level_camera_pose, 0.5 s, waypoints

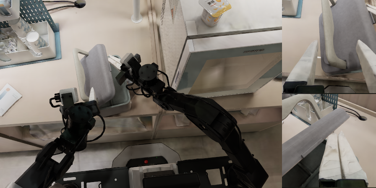R -111 784 403, -78 12 61, 62 -1 79, 0. L -188 735 253, -8 47 88, 98 -10 15, 58. Camera 1018, 0 95 32, 100 0 0
R472696351422512561562499579000 L453684313492547588598490515058

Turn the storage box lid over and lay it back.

L465686306477539589594532510058
